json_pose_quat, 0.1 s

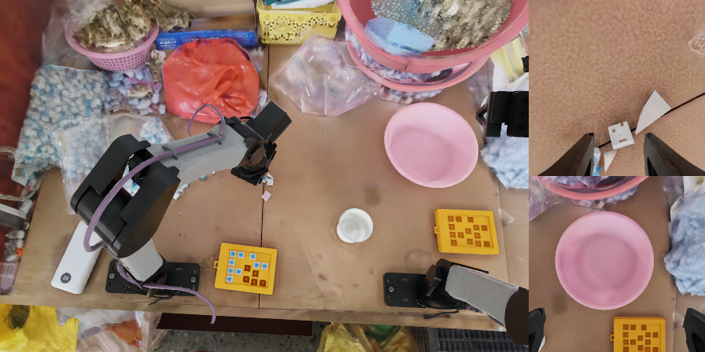R 276 -342 300, 46 0 -89, 1 -100 0, 90. L 270 85 27, 18 -10 -98, 89 -41 20, 30. Camera -30 53 842, 32 2 -95, 5 -100 0
{"right": {"position": [0.276, -0.342, 0.300], "rotation": [0.001, -0.972, -0.003, -0.236], "gripper": 0.090}, "left": {"position": [0.270, 0.085, 0.027], "rotation": [0.089, 0.837, 0.537, 0.049], "gripper": 0.030}}

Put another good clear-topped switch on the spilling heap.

{"left": {"position": [0.269, 0.084, 0.013], "rotation": [0.091, 0.837, 0.537, 0.057]}}
